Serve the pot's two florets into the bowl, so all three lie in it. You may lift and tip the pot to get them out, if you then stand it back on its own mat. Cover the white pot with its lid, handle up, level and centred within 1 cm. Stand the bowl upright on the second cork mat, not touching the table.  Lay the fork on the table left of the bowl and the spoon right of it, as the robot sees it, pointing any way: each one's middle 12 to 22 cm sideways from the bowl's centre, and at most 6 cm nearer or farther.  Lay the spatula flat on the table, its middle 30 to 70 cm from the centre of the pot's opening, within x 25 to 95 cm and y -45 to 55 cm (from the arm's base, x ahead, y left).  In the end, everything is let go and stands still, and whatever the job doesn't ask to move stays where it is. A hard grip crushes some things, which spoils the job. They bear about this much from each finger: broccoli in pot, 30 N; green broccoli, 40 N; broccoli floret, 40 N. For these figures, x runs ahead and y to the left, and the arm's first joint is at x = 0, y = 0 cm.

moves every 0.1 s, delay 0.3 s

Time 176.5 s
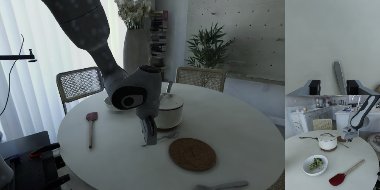C523 R500603399495599516482483597034e434470350

R486494528503506500500
R485494532503506500500
R484494536504506500500
R488495530504505500500e498499508
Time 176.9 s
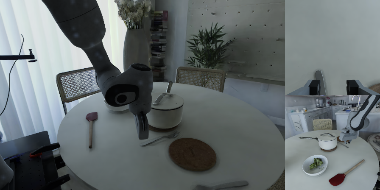C523 R493603408495598519483481597034e432469353

R485495534504505500500
R484495536504506500500
R488495531503506499500
R486495536504506499500
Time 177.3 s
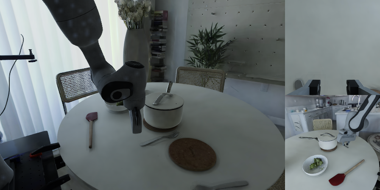C523 R487602417495598521484478596034e431468356

R485495540504506500500
R487495538504506500500
R486495541504506500500
R485495544505506500500
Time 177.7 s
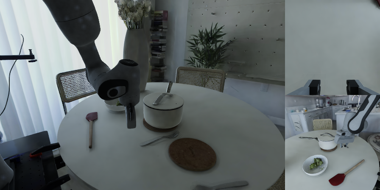C523 R482601426496597524485476596034e430468359

R486496544505506501500
R485496546505506501500
R485497548505506501500
R490498542504506501500
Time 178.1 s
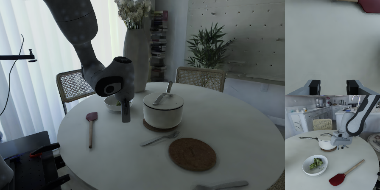C523 R476599437496596526487473595034e429468364

R490498544504506501500
R492500543504506501500
R497501537504506501500e506512516
R498503534504506501500e507512516
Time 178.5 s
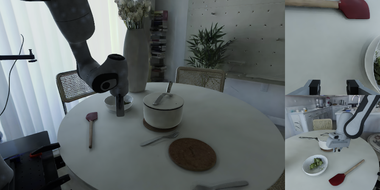C523 R469598448496596529488471595034e428468368

R501504531504505501500
R501504529503504501500
R502504527503504500500
R502504525503504500500
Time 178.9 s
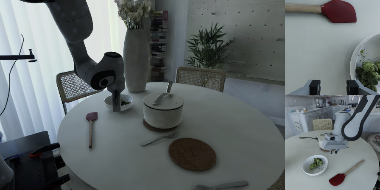C523 R465596456496595531490469595034e427469372

R504505522502504500500
R505505520502504500500
R506505519502504500500
R505505519502504500500
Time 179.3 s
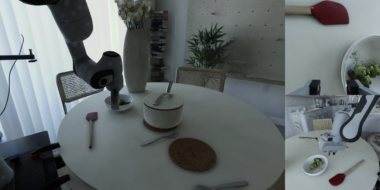C523 R463596461496595532491468594034e426470374

R506505518502504500500
R507505516502503500500
R508506514502503500500
R509506512501503500500
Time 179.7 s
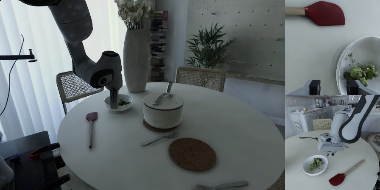C523 R462596463496594533491467594034e426470375

R509506511501503500500
R509505511501503500500
R509505510501503500500
R507505509501503500500
R505504507
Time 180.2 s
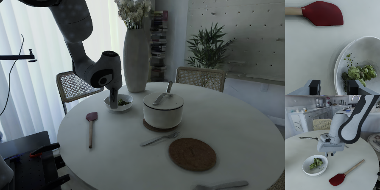C523 R462596464496594533491467594034e426471376

R503503504
R501501502
hold
R500498499
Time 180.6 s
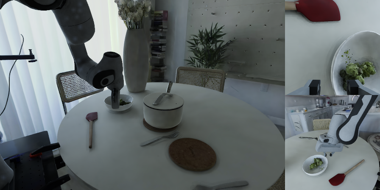C523 R464597466497594534494466594034e427472378

R499498498
R499498498
R499498498
R499498498
R499498498
R499498498
R499498498
R499506501
R498514504
R498521506
R497526509
R498527510
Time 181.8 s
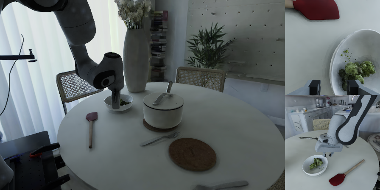C523 R464598467497594534494466594034e428473379

R501525511
R503520510
R504517510
R504516510
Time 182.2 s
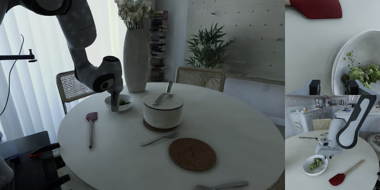C523 R462603468498594533493467594034e429476381

R503516509
R502516509
R502515508
R502512508
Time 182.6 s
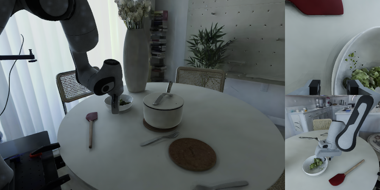C523 R463606469498594533493467594034e430478383

R503510507
R503508506
R503507505
R503506505
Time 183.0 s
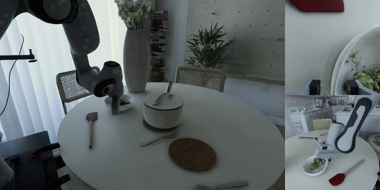C523 R462609470497594533493467594034e431480385

R502506505
R502506504
R501505503
R501503502
hold
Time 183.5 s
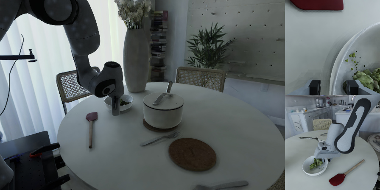C523 R463609471497594533494466594034e431481385

hold
hold
hold
hold
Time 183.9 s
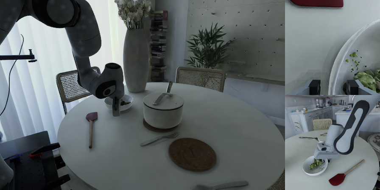C523 R463611471497594534494466594034e432482386

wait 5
R499499499500500500466
R499499499500500500466
R499499499500500500481
R499499499500500500490
R499499499500500500490
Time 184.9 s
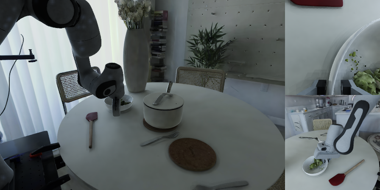C523 R463610471497594534494466594010e432482386

R499499499500500500490
hold
hold
hold
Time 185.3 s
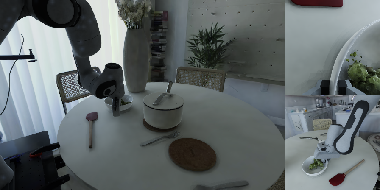C523 R463610471497594534494466594010e432482386

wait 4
R499489494
R498480489500501500490
R495476476500506500490
R493475463500511501490
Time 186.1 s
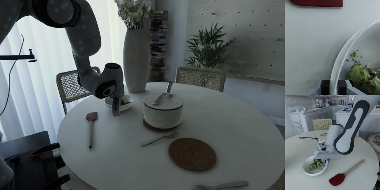C523 R463610471498594534494466594009e431481385

R494481467501510501491
R494481464502512500491
R493480463502514500491
R495482473502512500491
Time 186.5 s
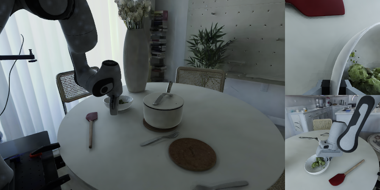C523 R461606464499595533500467595009e429476382

R494482469502514500491
R494481466502516499491
R496483472503514499491
R495483467502515499491
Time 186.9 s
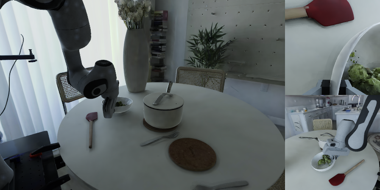C523 R459604454503595533511467594009e426471378

R494482463502517499491
R496483468502516499491
R495482464502517498491
R495482462502519498491
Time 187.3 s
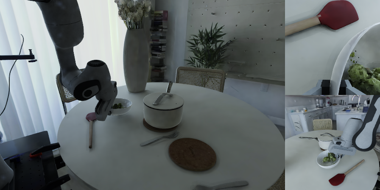C523 R457602444507594532524467591009e422466375

R496483465502517498491
R497483462502518498491
R498483460502520498491
R500484465502518497491
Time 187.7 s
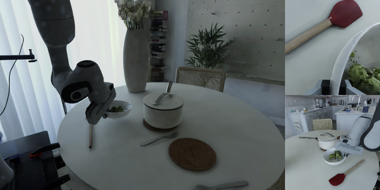C523 R454600432513594531539467586009e418463371

R503483463502519497491
R506482461502520497491
R507483468501518497491
R513482465501519497491
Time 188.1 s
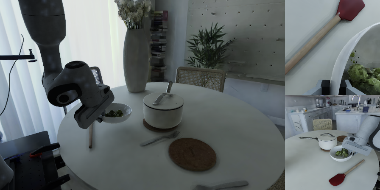C523 R452598420518594529554466577009e415459367

R517481465501520497491
R517482471502517497491
R525482471501518496491
R531482471501520496491
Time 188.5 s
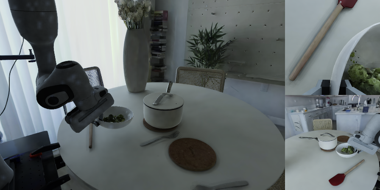C523 R453596409523594525567466566009e411457364

R530483478501517496491
R537483480501518497491
R543483481501519497491
R541485486501517498491
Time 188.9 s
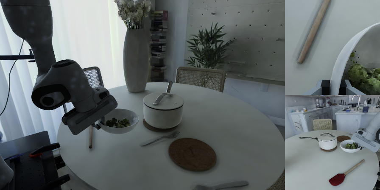C523 R458594399529594520578465552009e409455361

R546485492501517498491
R549486497501517498491
R546487501501514499491
R549488506501514499491
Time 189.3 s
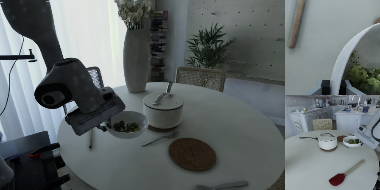C523 R468591391534593514586464536009e407454361

R549490507501514499491
R543493508501511499491
R540495509500509499491
R546496508500511498491
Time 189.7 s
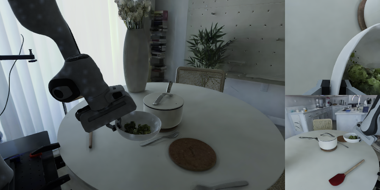C523 R478588388536593508591463520009e406455366

R552496507500514498491
R551496506500514498491
R555496506499515498491
R559496506498515498491
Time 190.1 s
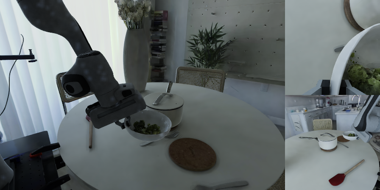C523 R487586389536593505593463509009e404457374

R556497506498513497491
R559497505497512497491
R561499505497512497491
R559499504497511498491
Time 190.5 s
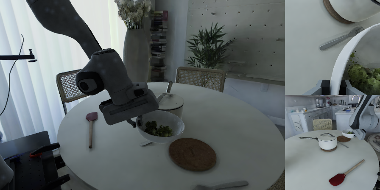C523 R499585388536593500593464493009e404461384

R561502505497507497491
R562505505497503498491
R554506505497500498491
R546518503
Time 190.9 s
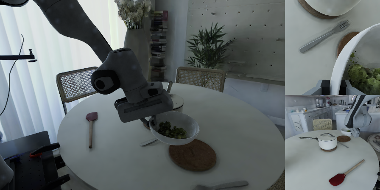C523 R511585388537593495591463482009e408467391

R537529504e535530507
R527527505e529525504
R522529505
R519525504499498498491
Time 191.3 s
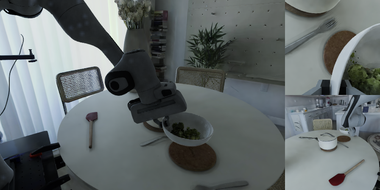C523 R522588388537593493591462481009e414474395

R517523505499498497491
R516521505499498497491
R516519504500498497491
R515516504500499497491
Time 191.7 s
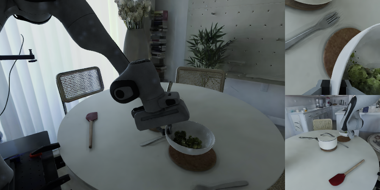C523 R523596388535593492591464481009e419478396

R515514504500499497491
R515510503500498497491
R515509504500498497491
R514510504500498497491
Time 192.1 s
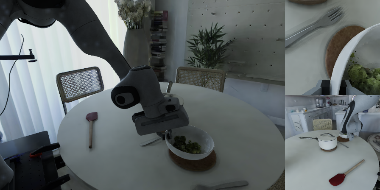C523 R523601388535593492591464481009e422481396

R514508503500498497491
R513507503500498497491
R513507503501498497491
R513505503501498497491
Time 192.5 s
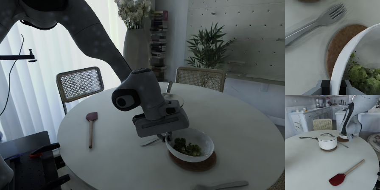C523 R524603388535593491591464481009e423483396

R513504503500498497491
R514502502500497497491
R513502502500497497491e508507498
R513502502500497497491
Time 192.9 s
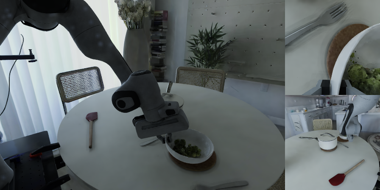C523 R524605388535593492591464480009e424484396

R513502502500497497491
R511502502500498498491
R508502501
R504501501
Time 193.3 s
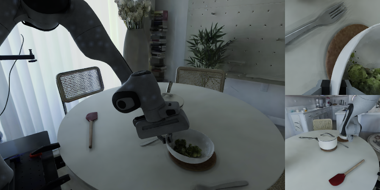C523 R525605388537593492591462481009e425484396

R501501501
hold
hold
hold
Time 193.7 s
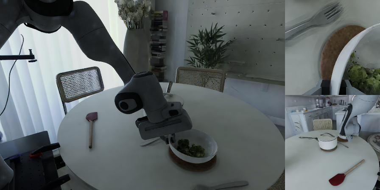C523 R527605389538592492591461483009e426486396

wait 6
R501500502
R503502503
R505503505
R506504506
R506506505
R504509504
R503510503
R503510503
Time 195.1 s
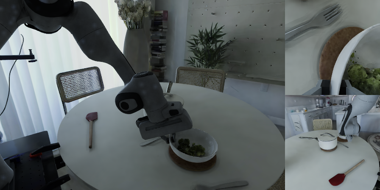C523 R528605390539592493590461483009e426486396

R503508503500501500525
R504506502501501500525
R504505502501501500523
R501507501
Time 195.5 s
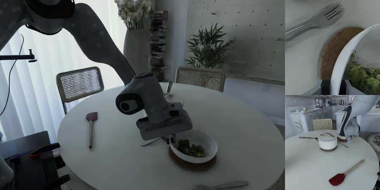C523 R528607390538592492591461483010e427487397

R498509501
R497510501
R498508501
R499506501
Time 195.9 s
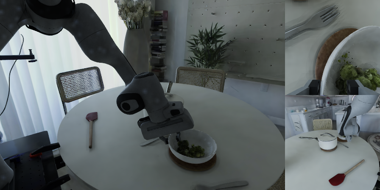C523 R529606390540591493590460483034e427487397

R500504501
R501502501
hold
hold
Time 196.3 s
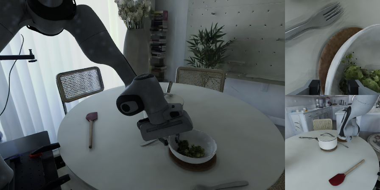C523 R529608390539592492590460483034e428488397

hold
hold
hold
hold
